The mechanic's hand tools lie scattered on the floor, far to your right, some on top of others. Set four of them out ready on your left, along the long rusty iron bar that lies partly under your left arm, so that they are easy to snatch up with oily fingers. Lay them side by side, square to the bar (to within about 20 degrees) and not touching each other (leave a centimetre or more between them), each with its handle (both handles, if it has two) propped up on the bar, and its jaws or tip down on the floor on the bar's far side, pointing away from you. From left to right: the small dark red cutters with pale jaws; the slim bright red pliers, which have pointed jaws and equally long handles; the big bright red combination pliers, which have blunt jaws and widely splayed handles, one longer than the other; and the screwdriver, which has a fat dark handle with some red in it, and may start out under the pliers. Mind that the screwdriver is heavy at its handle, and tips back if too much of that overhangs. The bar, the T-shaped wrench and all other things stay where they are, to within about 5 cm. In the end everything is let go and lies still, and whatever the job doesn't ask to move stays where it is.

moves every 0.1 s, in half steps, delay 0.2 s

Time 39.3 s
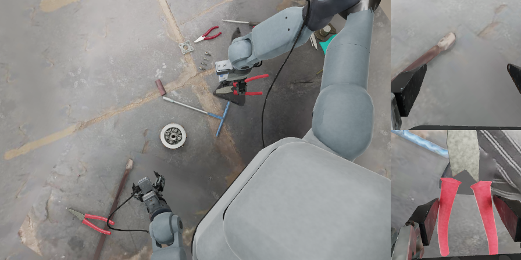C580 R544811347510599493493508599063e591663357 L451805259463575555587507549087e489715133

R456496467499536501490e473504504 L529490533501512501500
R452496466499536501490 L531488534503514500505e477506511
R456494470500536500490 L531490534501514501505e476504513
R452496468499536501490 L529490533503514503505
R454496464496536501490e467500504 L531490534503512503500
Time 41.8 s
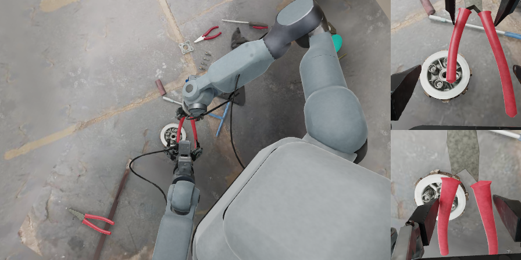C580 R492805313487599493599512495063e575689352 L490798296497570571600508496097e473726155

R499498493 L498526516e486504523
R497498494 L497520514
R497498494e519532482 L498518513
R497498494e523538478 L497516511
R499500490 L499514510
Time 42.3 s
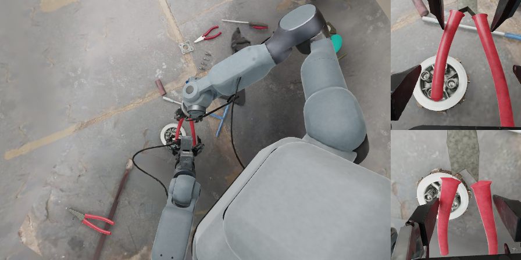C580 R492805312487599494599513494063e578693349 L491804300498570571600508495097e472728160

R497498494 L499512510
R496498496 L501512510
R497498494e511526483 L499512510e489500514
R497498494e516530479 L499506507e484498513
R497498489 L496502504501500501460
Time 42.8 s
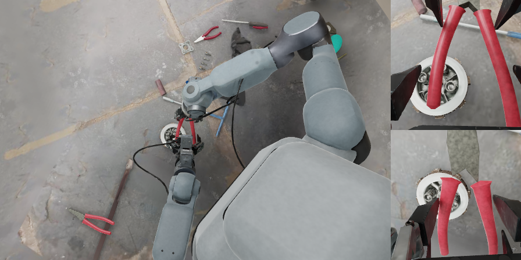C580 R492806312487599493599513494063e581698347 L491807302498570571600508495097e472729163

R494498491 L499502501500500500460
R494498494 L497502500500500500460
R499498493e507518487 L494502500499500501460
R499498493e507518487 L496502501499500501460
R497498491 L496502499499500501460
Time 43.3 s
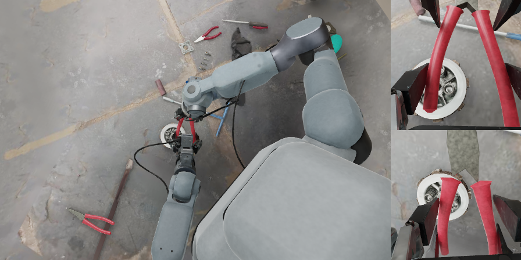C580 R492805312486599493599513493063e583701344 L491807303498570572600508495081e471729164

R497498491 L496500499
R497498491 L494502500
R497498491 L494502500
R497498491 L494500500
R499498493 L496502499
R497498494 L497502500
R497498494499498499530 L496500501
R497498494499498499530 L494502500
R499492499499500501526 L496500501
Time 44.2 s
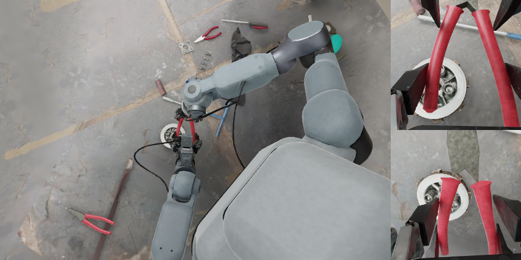C580 R492806311487599493599513493066e584702343 L491808303498570571600508495081e471729164

R501488510500502500509e514504494 L499494504
R504478521501500499500e517502497 L494494503
R507472524 L492494500503498500490
R517474540501494499496 L483494494503494500490
R524480550500488497500 L477494489503490500490e493492490
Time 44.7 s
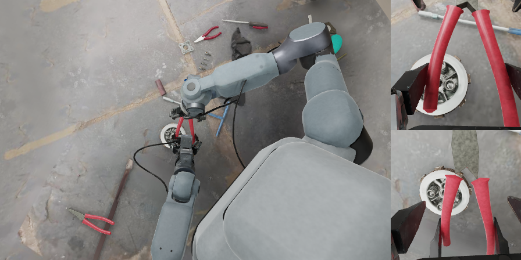C580 R492801313487599492599513494092e586702343 L490809301498571570600508495081e470728163

R529492561501486496491 L468494481500484500490e494490483
R535504567503484494493e523488503 L465494478500484500490
R542512568503482492490e523492500 L463492474501482499490
R543514567503484492493 L456494470501480499490
R543516570504484493490 L456494470501480499490
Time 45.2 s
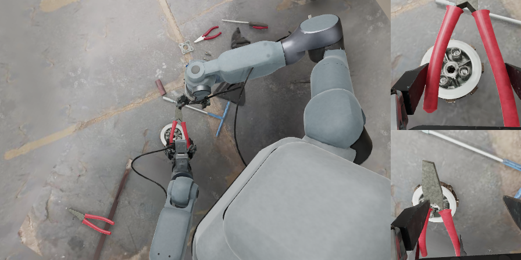C580 R498799325492599490599509511081e590697345 L482810295489572568599508508081e471727159

R542514574504482493493 L456494473500480500490
R543514570504482493490 L456494473500480500490
R542512571504482493493 L456494473501482499490
R543512570504482493491 L454494470501482499490
R543512572504482493494e510492501 L454494470500480500490
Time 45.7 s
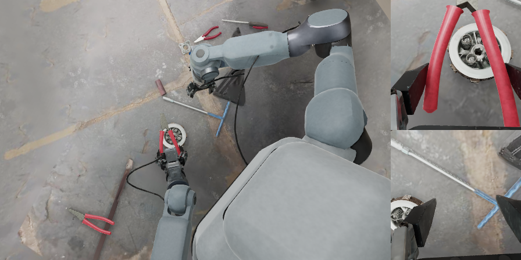C580 R508801340499600491596504529067e593693347 L472811286479573565597506525081e474725152

R546512570504482493495e510492501 L455494471501480499490
R545512568504484493500 L456494473501480499490
R546512567506484492500 L451496470500480500490
R543512570504482493500 L455494471501480499490
R545512568504482493500 L454494470501480499490
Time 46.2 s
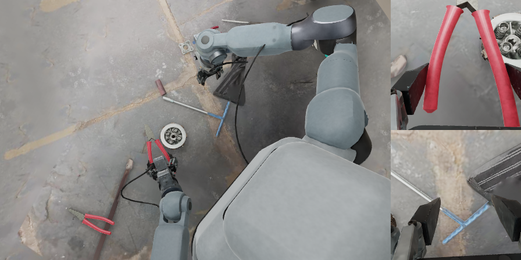C580 R518804355506600494589498546060e595689348 L461811277469575559591505541081e477723147

R548510571507484493500 L454494470501480499490
R545510568506482494500e471418539 L454494470501480499490
R548508571507482493500e456402546 L452496468500480500490
R555506578509482492500 L451496470500480500490
R556508577509480492500 L452494471501480499490
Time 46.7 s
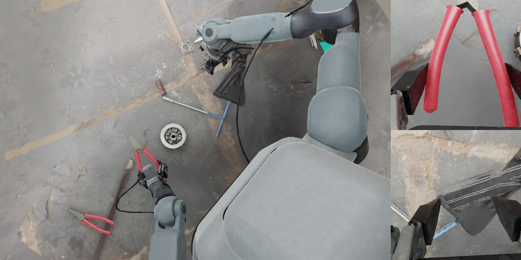C580 R526807369509600498579494561060e591679353 L450812267461576552582503557081e479721144

R549508573507480493500e455442519 L452494468501480499490
R549508573507480493500e457452514 L451496467501480499490
R550506577509482492500 L452496468503480500490
R550506574507482493500 L449496468501478501490
R546506570507482496500 L451498464500478500490
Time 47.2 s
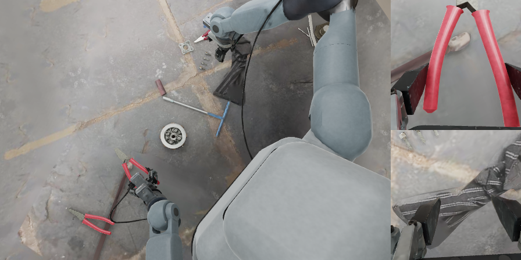C580 R537809386514599506566486574060e581665358 L440813259455577544571501570081e482720141

R546506573507482496500 L452498468501480499490
R545508568507482496500 L451498467501480499490
R546508570509482494500e475490503 L449498466500480500490
R548510565507482496500e470490504 L451498467500480500490
R549504573509480494500 L454498467501480499490
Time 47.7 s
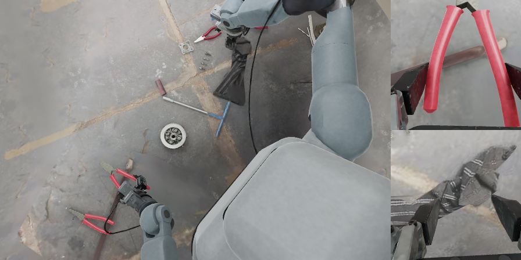C580 R546811400515598513551481584060e578664359 L429814249449579535557500582081e484720140

R549502575510482496500 L452498466501478499490
R546506570509482497500 L449498466501478499490e517506503
R548508565507482496500 L451498467503480500490
R549508567507480496500e484514498 L451500464501480501490
R546508567509480497500 L458506469500482500490
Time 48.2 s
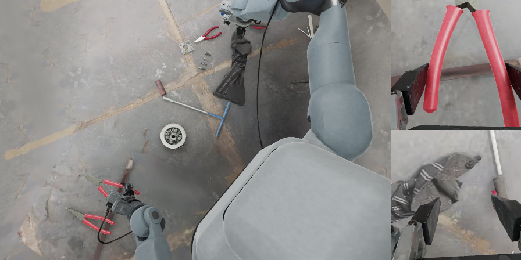C580 R556813416514597521534475591060e574665359 L418814240446580526542498591081e486721140

R549506564509482497500 L465510476501486499490
R536504543506490497500 L473506487501492501490
R528512534503494497500 L479510493501494501490
R518520530504492499500 L483516497501494501490
R524518530506492497500 L483514497501494501490
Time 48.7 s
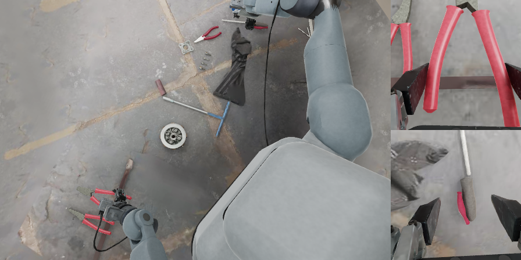C580 R563816428511596527522472593060e572669358 L412818234445581521533498595081e487722141

R518516521 L486510500
R511516514 L489508503
R507516510 L491506503
R507514510 L493506504
R506512509 L494506506
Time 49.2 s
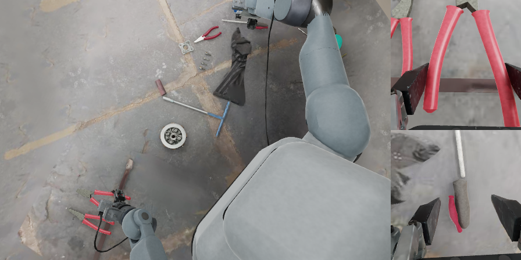C580 R566821431511595529518470594060e570676356 L411822233445581519530498595081e487723143

R506510509 L493504504
R504512507 L494504506
R504508507 L491500506
R506502506 L493496507
R504498507 L494494506
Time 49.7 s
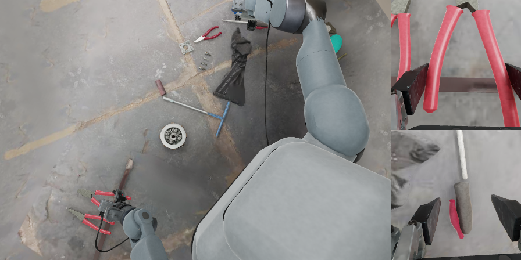C580 R566825431511595529518470594060e569681355 L411825233445581519530498595081e488724144

R504498507 L494494506
R504498504 L494494506
R504498504 L494494506
R504498504 L494494506
R503496506 L496496504
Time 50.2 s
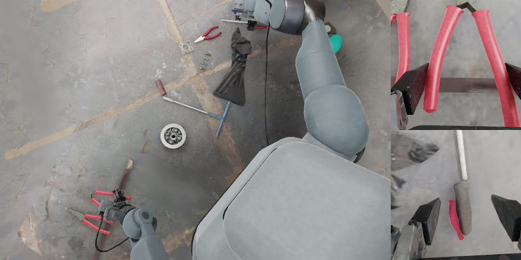C580 R566825432511595529518469593060e569681355 L411824233444581519530498595081e487724144

R504496504 L497496503
R504498504
R504498504
R503496506
R503496506
R504496504
R503496506
R504496507
R504496507
R504496507
R506498506
R506496506
R504496504
R504498504
R504496507
R504496507
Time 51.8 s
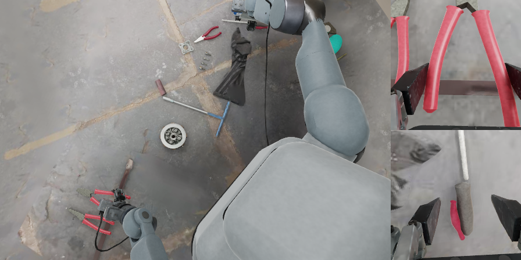C580 R566825431511595529518470594060e569682355 L410824234444580520530497595081e487724144

R506496506
R506496506
R504498504
R506502509500496503490 L500508500
R504506513500492506490 L500514500
R510514516499492504483 L501526499
R510520516499492504488 L503532497
R507522516500496503493 L501528496
R510520513 L501522496
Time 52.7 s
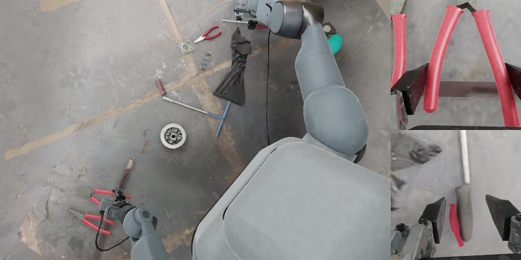C580 R565828432505596527514472595042e569687352 L410827234444580520530497595081e487725146

R506512511 L501512499500500500518
R506506511 L501506499500500500518
R506502511503500500484 L501504499500500500516
R503502509503500500484 L506506497499500499506
R504500507503500500464 L506500497
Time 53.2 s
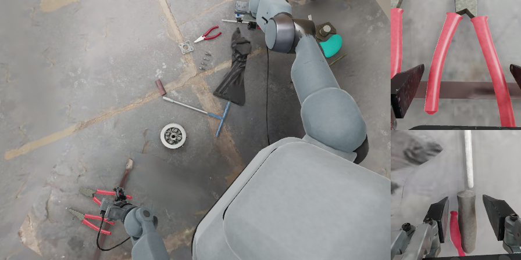C580 R566832433505596527514472595036e568696348 L409829234443580520530497595097e487725147

R503500506500500500472 L506492497
R504498504500500500478 L506472497
R504498504501500499478e503500500 L504458493
R504490501500500500478 L504450496
R503482503 L506448497
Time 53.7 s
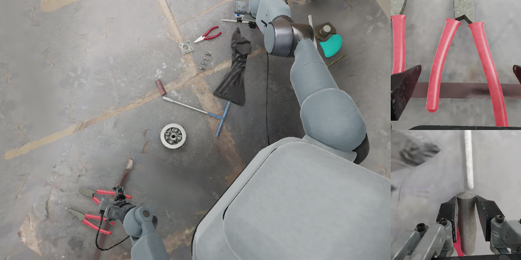C580 R566833434505596528513472595023e568696348 L409823234443580520530498595098e487724145

R503464503 L506464497
R501454504 L506480497
R501464501 L506496494e511500497
R500474497 L506502494e510502499
R503476500 L507506496
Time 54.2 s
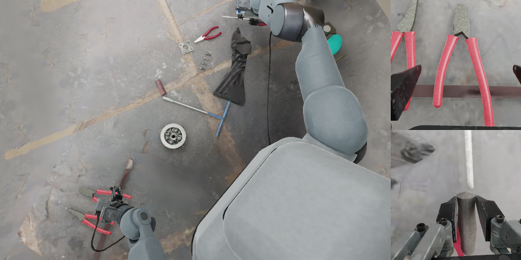C580 R566825434504596528514472595023e571685353 L409814234443580520530498595098e487722142

R506472506 L507506496
R506476506 L506506494
R504480504 L506508494
R504486504 L506508494
R508486506 L507508493
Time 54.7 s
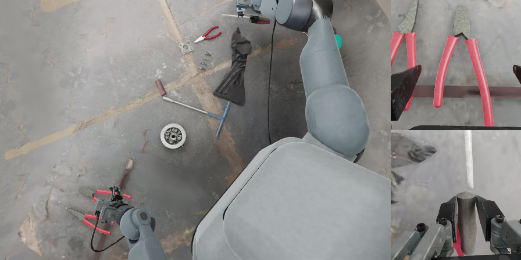C580 R565821433504596527514473595023e573678356 L409814235443580520530498595098e488722142

R508484506 L506508494
R507480507 L506508494
R506486506 L506508494
R506494506 L506506494
R508496506 L506506494
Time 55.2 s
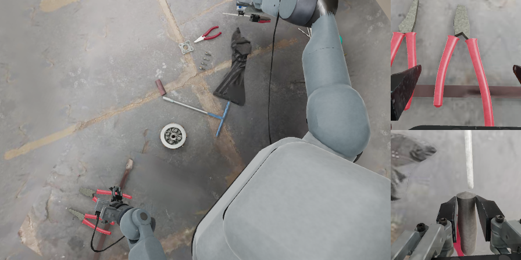C580 R565818433504596527514473595023e574675357 L409814234443580520530498595098e488722142

R507496507 L504506496
R507496507 L504506496
R507496507 L504506496
R507496507 L504506496
R508496506 L504506496
R507498504 L503504497
R504498504
R503498503
R503498503
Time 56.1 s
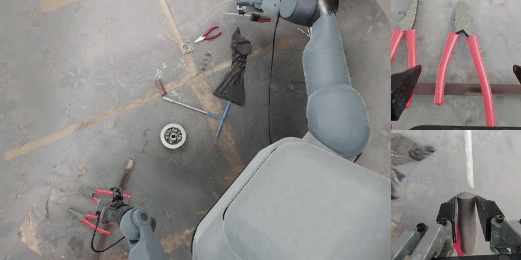C580 R566818434505596527514472595023e574674357 L410815234444580520530498595098e488722141

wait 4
R497498494500502500490 L506500503500502500500
R492498486500506500490 L510498507500506500500
R473496464497512500490 L522494520499512501500
R461496449496518501490 L531490529497516503500
R450496437494518503490 L539488534497518503500
R451496433494520503490 L538486533497520503500
R451494433494520503490 L539488534497520503495
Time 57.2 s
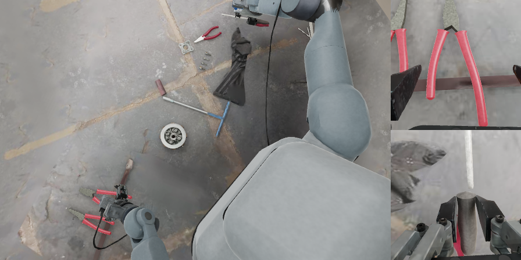C580 R562817425509596526525473593023e574670358 L415814239445580524539500592098e487721141

R451494433494520503490 L538488536497520503495
R450494435494520503490 L541488539497520503495
R451496433494518503490 L536484537499520504500
R451494436494518503490 L539486537499520504500
R452494435494520503490 L538486536499520504500
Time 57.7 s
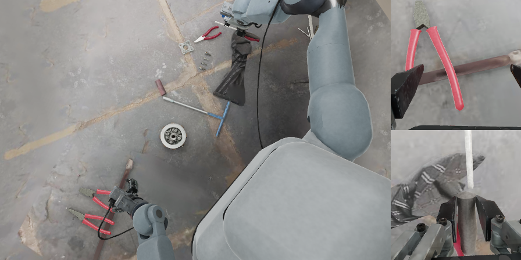C580 R551815410512597520542476588023e575665359 L425811247447579531554504584093e486721140

R452494437494520503490 L538486538500520503500
R452494435494520503490e480488503 L536486537499520504500
R452492437494520503490e475486503 L538486536499520504495
R451492439496518501490 L539486537500520503495
R455494437496518501490 L538486536499518504495
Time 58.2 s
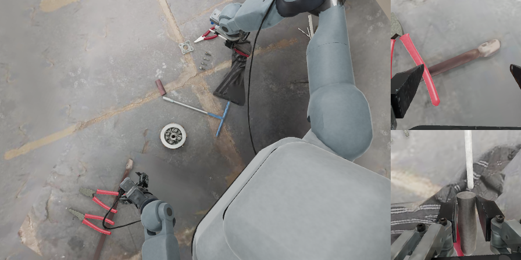C580 R541814394514598513559481578023e573664359 L435809255451578538568507573091e483720141

R452494435496518504490 L538486536499518504500
R450494435496518504490 L539486537500520503500
R451492436496520504490e477494500 L538486538500520503500e472498508
R450492435496518504490e475494500 L538486536499520504500e469498511
R455492437496518501490 L538484536500520506500
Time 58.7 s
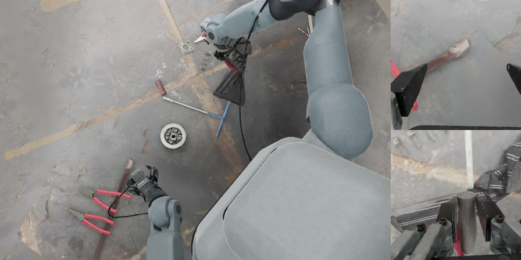C580 R531812379514599507574484566023e570663359 L444806263455578544578510561087e480721143

R457494436494520503490 L538486536501520504495
R452494435496518504490 L539488534500520503495
R458496435496518504490 L536486534500518506495
R457496430496520504490e511528497 L538484536501518504500
R457494433496520504490e518536496 L542486537500520503500e466498520
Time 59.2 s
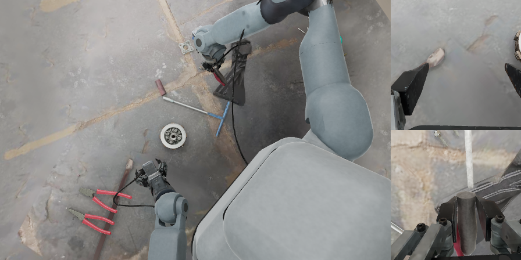C580 R520810364513599502585488552023e566664359 L453803271460576551587514547082e475721146

R455494429494520506490 L538486536501520504500e460496522
R455494432496520504490 L536486534501520504500
R455494432496520504490e511542492 L539486534501520504500
R455494432496520504490e520554489 L538486536501520504495
R457494430494520506490 L541486536501520504495
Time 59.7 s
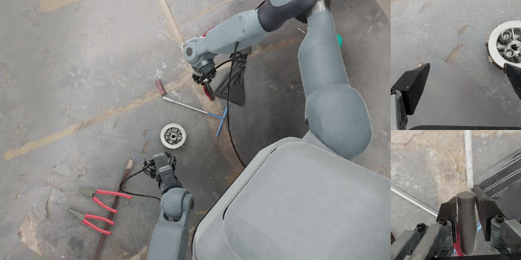C580 R510809349510599498593491535023e567670358 L463801280467575557593517532081e469721150

R455494429494520506490 L538486536501518504494e467500529
R454492430496520504490e503548486 L541486536501518504500e463498531
R457494430496520504490e510560482 L538484536503520506500
R455494429494520506490 L538486533501520504500
R457492430497520506490 L538488533503520503500
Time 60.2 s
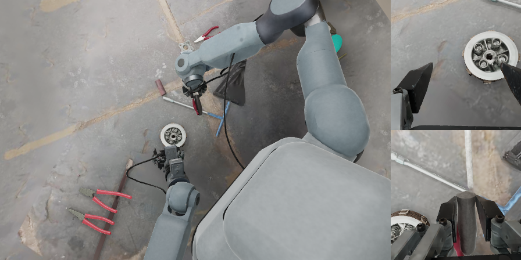C580 R500808334506600494599495516023e569681355 L472798288474573563597520516075e464722157

R455492432497520506490e500554477 L538486536503518503500
R460494430496518504490e504566470 L538488533501518504495e467498538
R461494432494520506490 L539488534501520504495e463494542
R468494450496514504490 L529496533501518504500
R479494467497508503490e504540479 L524504530503514503500
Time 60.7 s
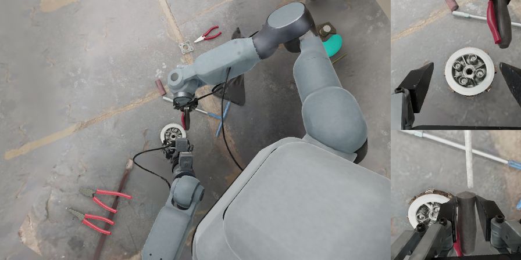C580 R490806319501600492600499498023e569693350 L482795297483572567597523500071e459723164

R490498482e514542477 L511520526501508501500
R496500484 L503528520
R496498493 L497524514e483498528
R496496496 L497520511e480494528
R496498496e511526483 L496516513
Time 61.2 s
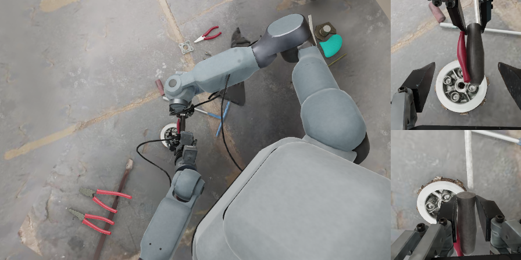C580 R488806316500600491600500494023e570699346 L486799302487572569597523494070e456723171

R496498496e513530482 L499516510
R497500489 L499516507
R497498494 L499514507
R497498497 L499512507e486494520
R497498497 L500512508e483494522
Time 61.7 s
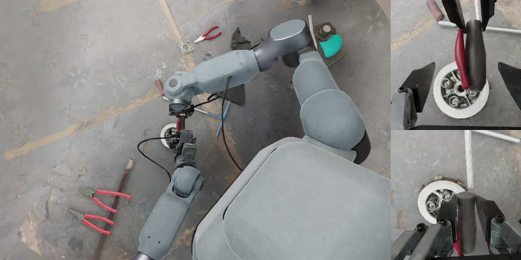C580 R488806315500600491600500494023e571703344 L485803305487572569597523494070e454723175

R497498497e506516489 L499506507
R497498497e507518487 L500502503501500501460
R497500491 L500500500501500501460
R496498493 L501500499500500500460e489494508
R500498494 L500500500500500500460e490494507
